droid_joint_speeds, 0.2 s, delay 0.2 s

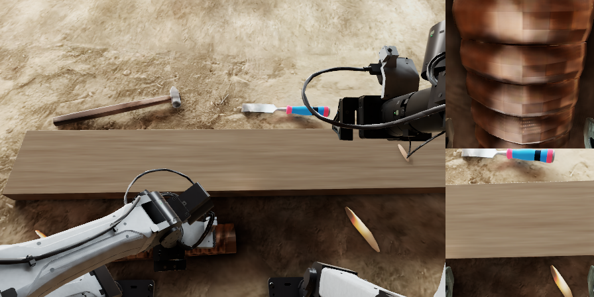R joints -14 76 97 -84 -6 -12, 271 -276 620, 46 0 -89, -1 -100 -1, 98. L joints -51 76 35 -48 -2 36, 122 92 335, 4 1 -100, -100 -5 -5, 96. Camera 2 1 1015, 48 -4 -88, -2 -100 4

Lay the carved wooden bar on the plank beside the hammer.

[0.00, 0.00, 0.00, 0.00, 0.00, 0.00, 0.00, -0.01, 0.02, -0.02, 0.04, -0.01, -0.01, 0.03]
